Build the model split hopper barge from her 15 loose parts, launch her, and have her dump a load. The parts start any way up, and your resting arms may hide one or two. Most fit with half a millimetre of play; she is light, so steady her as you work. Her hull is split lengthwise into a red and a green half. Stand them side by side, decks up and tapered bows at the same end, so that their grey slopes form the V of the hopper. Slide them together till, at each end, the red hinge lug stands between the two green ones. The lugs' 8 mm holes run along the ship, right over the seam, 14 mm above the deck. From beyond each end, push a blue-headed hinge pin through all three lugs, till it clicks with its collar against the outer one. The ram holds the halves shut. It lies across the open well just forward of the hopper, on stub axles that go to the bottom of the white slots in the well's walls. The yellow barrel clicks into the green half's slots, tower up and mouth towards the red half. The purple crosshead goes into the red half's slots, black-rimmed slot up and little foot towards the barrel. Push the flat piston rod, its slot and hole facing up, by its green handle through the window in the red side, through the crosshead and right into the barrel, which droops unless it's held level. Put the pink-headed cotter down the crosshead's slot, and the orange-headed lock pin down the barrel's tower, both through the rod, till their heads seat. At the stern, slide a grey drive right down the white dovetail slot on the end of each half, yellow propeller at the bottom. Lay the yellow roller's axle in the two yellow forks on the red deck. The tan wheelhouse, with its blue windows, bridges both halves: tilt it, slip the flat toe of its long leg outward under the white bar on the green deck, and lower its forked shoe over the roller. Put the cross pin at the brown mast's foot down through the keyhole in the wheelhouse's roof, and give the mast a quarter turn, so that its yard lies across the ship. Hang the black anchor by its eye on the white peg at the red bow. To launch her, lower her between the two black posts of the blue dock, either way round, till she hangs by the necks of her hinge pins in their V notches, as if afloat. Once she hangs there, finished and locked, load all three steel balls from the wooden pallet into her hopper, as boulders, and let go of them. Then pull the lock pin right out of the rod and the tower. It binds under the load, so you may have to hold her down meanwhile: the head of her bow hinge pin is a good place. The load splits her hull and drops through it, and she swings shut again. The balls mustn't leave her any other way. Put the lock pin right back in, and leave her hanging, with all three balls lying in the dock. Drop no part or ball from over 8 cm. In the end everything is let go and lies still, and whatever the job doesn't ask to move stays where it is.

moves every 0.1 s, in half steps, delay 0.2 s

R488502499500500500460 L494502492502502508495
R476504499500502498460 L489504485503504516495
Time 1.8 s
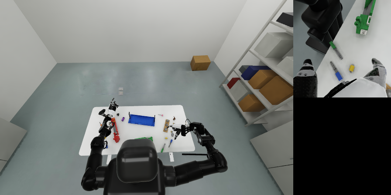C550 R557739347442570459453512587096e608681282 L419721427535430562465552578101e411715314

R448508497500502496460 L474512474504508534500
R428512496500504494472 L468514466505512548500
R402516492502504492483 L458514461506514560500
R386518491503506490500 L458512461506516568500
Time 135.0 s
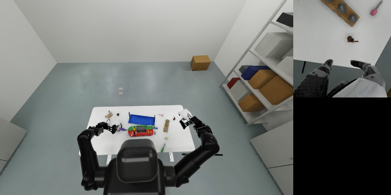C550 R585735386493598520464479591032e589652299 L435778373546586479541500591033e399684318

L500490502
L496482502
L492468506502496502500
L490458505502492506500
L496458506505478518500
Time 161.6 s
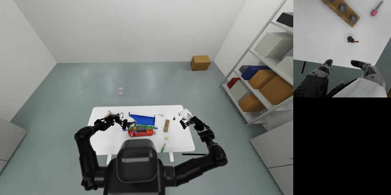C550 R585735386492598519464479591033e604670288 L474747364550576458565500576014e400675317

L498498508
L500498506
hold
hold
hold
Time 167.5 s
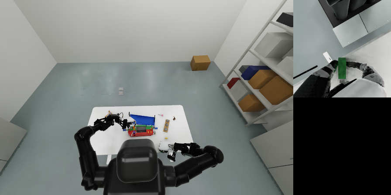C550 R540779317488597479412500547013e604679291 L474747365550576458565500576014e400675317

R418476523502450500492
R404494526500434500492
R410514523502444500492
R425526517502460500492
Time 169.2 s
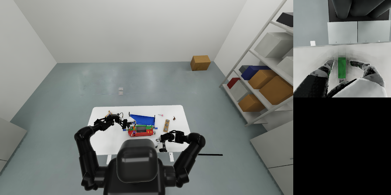C550 R517779324500597476400500501029e588684315 L474747365550576458565500576014e400675317

R500492500
R500484502
R500466504504500500500
R500454508510500501500
R502454506530500500500
R502458504548500501500
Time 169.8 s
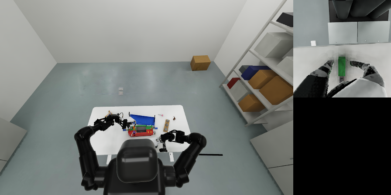C550 R517775323500597477400500501029e589682313 L474747365550576458565500576014e400675317

R500470494542500501500
R502484492534502500500
R502504492518502501500
R500518492
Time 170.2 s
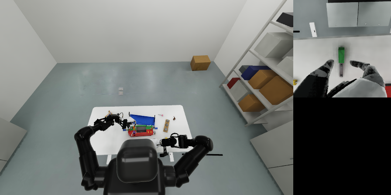C550 R517769324500600503400500500029e594677307 L474747365550576458565500576014e400675317

R502516498e489498513
R500506498e489492511
R496496506
R498498504
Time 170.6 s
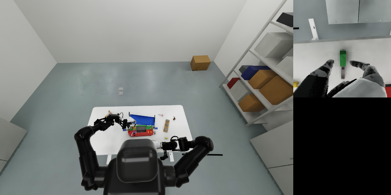C550 R518771322500600510400500501029e595678307 L474747365550576458565500576014e400675317

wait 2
R500510502
R500522502
R500534500
R500542498e478516525
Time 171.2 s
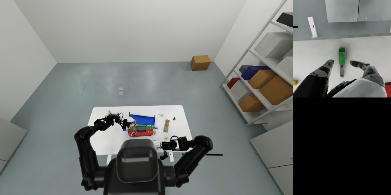C550 R517771324500599511400500501029e594677308 L474747365550576458565500576014e400675317

R500534496e476510525
R496522498
R498510500
R502506496
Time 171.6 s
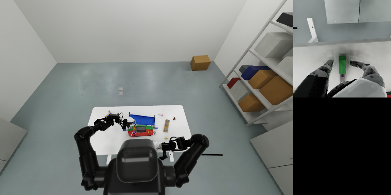C550 R518778324500599510400500502029e591680311 L474747365550576458565500576014e400675317

R502502496498498500468
R502502498498500500468
R502502500500500498491
R502502498500500498492
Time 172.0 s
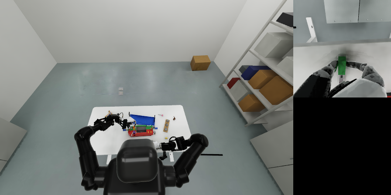C550 R517779324499599510400499500012e590681312 L474747365550576458565500576014e400675317

R500502498500500500492
R500502498500500500492
hold
hold
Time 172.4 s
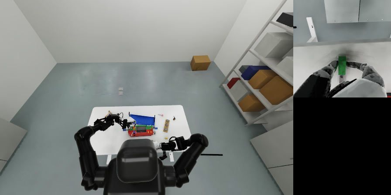C550 R517779324500599511400500501013e590681312 L474747365550576458565500576014e400675317

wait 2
R500488498
R500474500
R474458504494500506492
R445450511487500513492
R405456510474496528492e460502536
R381464511460494540492e445532549
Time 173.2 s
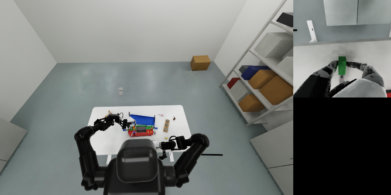C550 R514774323498600506400498501013e589679313 L474747365550576458565500576014e400675317

R369472510453494547492
R370480502449494549492
R382486499456494539492
R394488496466494532492e441596514
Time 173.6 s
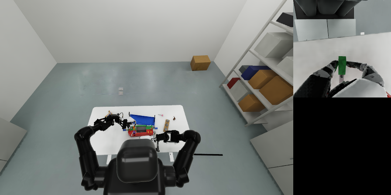C550 R494766325473594481404473503013e581684320 L474747365550576458565500576014e400675317

R422490495479496521492e460574504
R452500493485500509492
R476498499494500506492
R490496501
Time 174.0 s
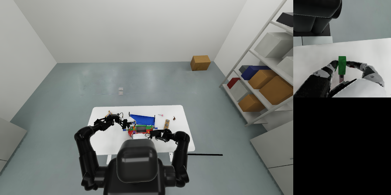C550 R473763325454578457412453509013e570701324 L474747365550576458565500576014e400675317

R498496504
R498494504
R498496504
R498496502
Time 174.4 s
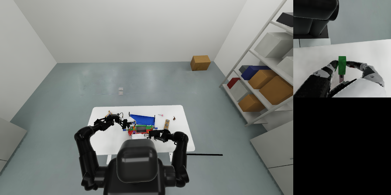C550 R471764324453576455413452510013e568703324 L474747365550576458565500576014e400675317

R500498502
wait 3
R502504502502498492492
R506506504505496486492
R510510507516494475492
R512512507524492465492
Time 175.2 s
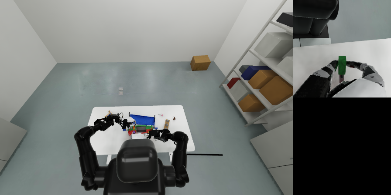C550 R471763325455577456412454510013e567701324 L474747365550576458565500576014e400675317

R509508509538492460492
R509508511551492457492
R509506509558490465492
R508506506562490474492
